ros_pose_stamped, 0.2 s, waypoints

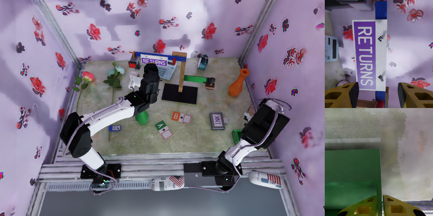R 142 -484 37, -27 1 -96, 1 -100 -1, 3. L 401 31 310, 99 0 -14, 14 -4 99, 42. Camera -188 -22 942, 51 1 -86, -2 -100 -2
right_pose: {position: {x: 0.1424, y: -0.4836, z: 0.0370}, orientation: {x: -0.991, y: -0.007, z: 0.135, w: 0.004}}
right_gripper: {position: 0.0029}
left_pose: {position: {x: 0.4015, y: 0.0307, z: 0.3103}, orientation: {x: 0.545, y: 0.523, z: 0.471, w: 0.456}}
left_gripper: {position: 0.0421}

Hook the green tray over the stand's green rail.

right_pose: {position: {x: 0.1476, y: -0.4782, z: 0.0768}, orientation: {x: -0.992, y: 0.020, z: 0.125, w: -0.006}}
right_gripper: {position: 0.0000}
left_pose: {position: {x: 0.3935, y: 0.0558, z: 0.3143}, orientation: {x: 0.571, y: 0.508, z: 0.493, w: 0.415}}
left_gripper: {position: 0.0305}
